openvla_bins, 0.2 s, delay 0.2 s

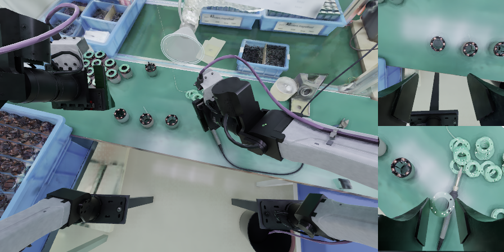R 52 -41 513, -44 -35 83, 82 -54 21, 42. L -256 -66 432, 6 -20 98, 100 4 -5, 82. Camera 556, -2 -39 -92

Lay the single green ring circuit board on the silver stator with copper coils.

105 126 129 128 125 119 88 105 131 128 128 122 115 249
